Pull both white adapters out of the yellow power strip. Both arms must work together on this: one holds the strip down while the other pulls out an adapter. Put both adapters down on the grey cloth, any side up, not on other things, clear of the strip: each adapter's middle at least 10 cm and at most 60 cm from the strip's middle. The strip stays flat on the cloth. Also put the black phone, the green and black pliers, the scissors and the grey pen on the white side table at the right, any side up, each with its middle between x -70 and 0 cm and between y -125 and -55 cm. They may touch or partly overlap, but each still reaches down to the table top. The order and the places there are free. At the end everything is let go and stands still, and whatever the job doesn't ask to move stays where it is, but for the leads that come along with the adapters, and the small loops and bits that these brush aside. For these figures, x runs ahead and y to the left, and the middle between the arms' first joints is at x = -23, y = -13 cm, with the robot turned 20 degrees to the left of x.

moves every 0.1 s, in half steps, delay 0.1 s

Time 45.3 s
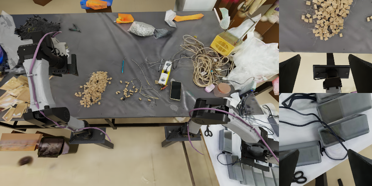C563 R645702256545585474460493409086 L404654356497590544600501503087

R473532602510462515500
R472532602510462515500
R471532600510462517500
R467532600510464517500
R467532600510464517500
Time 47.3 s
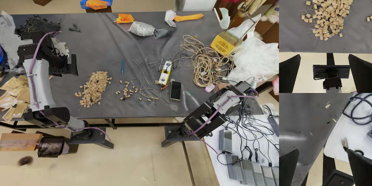C563 R625702327535592519549499413086 L404654356497590544600501503087

R439520563493472513500
R434520560491472511500
R432522556491472511500
R431522550489472509500
R431522548489472509500
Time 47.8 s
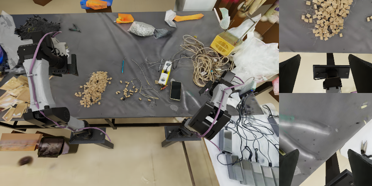C563 R612703341527593525567500426086 L404654356497590544600501503087

R429522548489472509500
R431522546489474507500
R429524544487472508500
R427524545487472508500
R429524544487472506500
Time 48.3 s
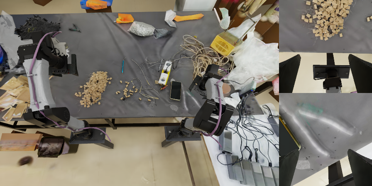C563 R598704352519594527582500442086 L404654356497590544600501503087

R427524545487472506500
R427524545487472506500
R428526542487472506500
R428532541487472506500
R430536538487470506500
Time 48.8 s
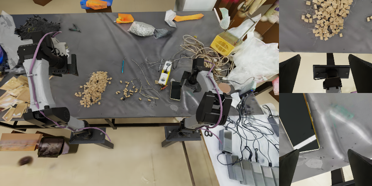C563 R583705362512595528592500460086 L404654356497590544600501503087

R436536536487472506500
R451532528489478505500
R464540520493484505500
R471548513493488505500
R472552505491488505500
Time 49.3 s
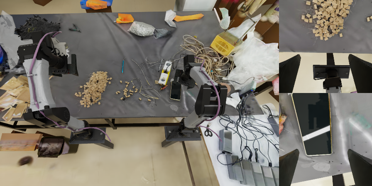C563 R575708369509596527596499471086 L404654356497590544600501503087

R473556497487488506500
R475556491486490504500
R478558486484490504500
R478558482484490504500
R479560478482490504500
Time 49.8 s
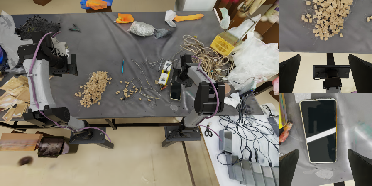C563 R573711373508595530597500474086 L404654356497590544600501503087

R479562476482490504500
R481558476482490504500
R483552474482492504500
R483546474482492504500
R483546476482492504500
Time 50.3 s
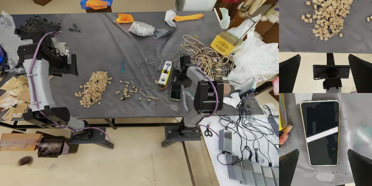C563 R572714373508595529597500475086 L404654356497590544600501503087

R483546476484492504500
R485544476484492504500
R485542476484492504500
R485542476484492504500
R485542476484492504500
R485542476484492504500
R485542476484492504500
R485542476484492504500
R487536477486494504500
R492522487492496503500
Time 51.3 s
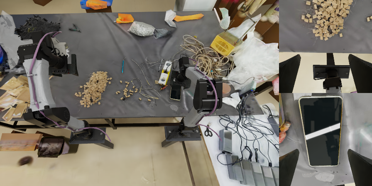C563 R571717371507597525597499476086 L404654356497590544600501503087

R495508494
R496504498
R498504498
R498504498
R498506498
R498504498
R498504496
R498506496
R498506496
R498504496
R498504498
R498504498
R497520494
R497534490
R496544486
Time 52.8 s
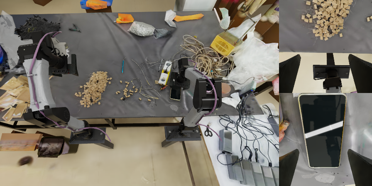C563 R570720371506597525597500477086 L404654356497590544600501503087

R496544486494498501500
R497540490
R497538492
R497538492
R497538492
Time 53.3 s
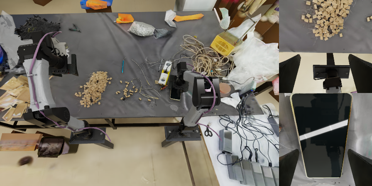C563 R570728370506597524597499478086 L404654356497590544600501503087

R497526492496498502460
R497518490496498500460
R498518486494498501460
R498516486494498501460
R498516486494500501460
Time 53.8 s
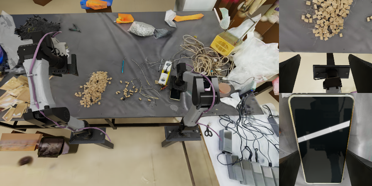C563 R570729371506597525598500478075 L404654356497590544600501503087

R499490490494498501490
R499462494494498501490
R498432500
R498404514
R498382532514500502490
